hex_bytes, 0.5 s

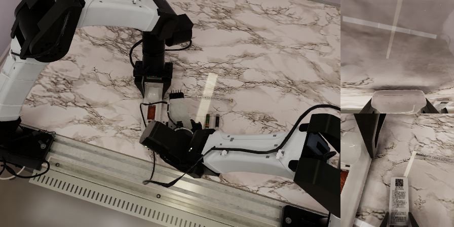R 40 686 265, -4 72 69, 99 -5 11, 22. L -32 687 356, -2 89 -46, 100 0 -5, 51. Camera 701, 2 92 40, 100 -2 0

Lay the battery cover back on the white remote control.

7F880E8097EF7F97E9DEE7FD807801800800800AE5
